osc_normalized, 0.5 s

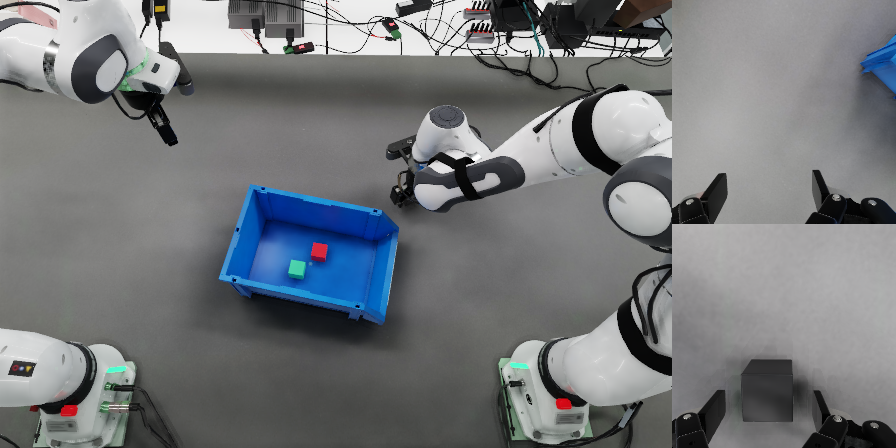R 452 -245 22, -2 1 -100, 42 -91 -2, 73. L 507 353 254, 0 0 -100, -86 -50 0, 74. Camera -58 -3 1037, 39 -3 -92, -1 -100 3

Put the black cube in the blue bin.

[0.003, 0.002, 0.001, 0.004, -0.006, 0.002, 0.99, 0.000, 0.000, 0.000, 0.000, 0.000, 0.000, -0.65]
